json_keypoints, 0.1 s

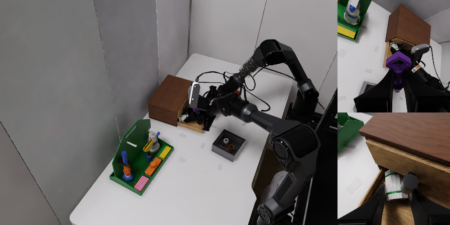R 460 -59 31, 65 36 -66, 48 -88 0, 36. L 349 68 241, 54 -41 -74, 18 -80 57, 13. Camera 95 842 1046, 32 -63 -71, -89 -45 0
{"right": {"points": [381.9, -102.7, 110.5, 446.7, -34.7, 30.8, 473.7, -83.5, 30.6]}, "left": {"points": [284.3, 116.2, 329.2, 352.4, 54.5, 250.2, 346.4, 80.6, 231.4]}}

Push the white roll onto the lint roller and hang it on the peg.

{"right": {"points": [380.9, -103.0, 110.3, 449.0, -40.9, 30.5, 469.7, -78.3, 30.5]}, "left": {"points": [300.9, 131.5, 322.9, 356.7, 70.1, 235.7, 351.3, 85.2, 223.8]}}
